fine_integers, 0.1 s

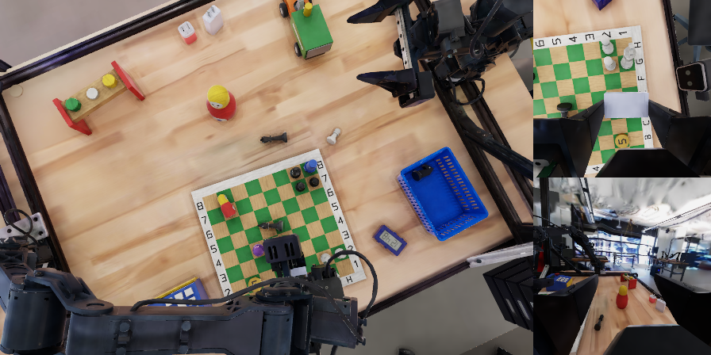R 50 -213 227, 24 96 14, 96 -26 10, 80. L -249 16 57, -6 -24 -97, -97 23 0, 58. Camera -115 16 704, 10 -5 -99, -42 -91 0
5025,-21292,22697,-12381,-10645,-15382,7980,-24892,1608,5685,18234,-23012,2257,5780

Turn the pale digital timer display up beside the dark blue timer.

5040,-21294,22677,-12388,-10646,-15385,7980,-24890,1612,5640,18244,-23009,2262,4562
